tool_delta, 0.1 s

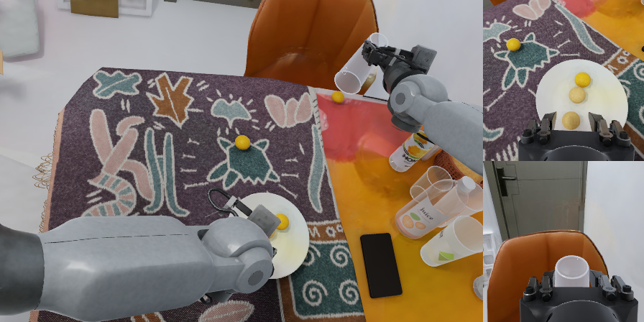R 502 644 796, 7 39 92, 100 0 -8, 53. L 217 766 314, 33 82 47, 82 0 -58, 52. Camera 868, 21 83 52, 97 -24 0

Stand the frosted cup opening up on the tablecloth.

R490501505499497501490 L501497497498504495499
